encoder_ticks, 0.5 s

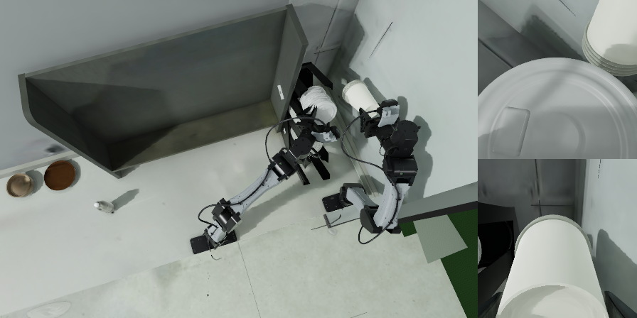R joints -18 58 106 -67 -14 -5, 227 -340 483, 95 -5 -32, -5 -100 1, 60. L joints -67 106 109 1 -21 48, 275 -189 455, 69 -72 6, -47 -51 -73, 86. Camera -95 214 1509, 27 -8 -96, -29 -96 -1
1842,2708,3252,1289,1888,1990,60,1284,3260,3288,2062,1811,2597,86

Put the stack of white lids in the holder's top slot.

1842,2708,3252,1289,1888,1990,55,1303,3273,3274,2088,1831,2592,80
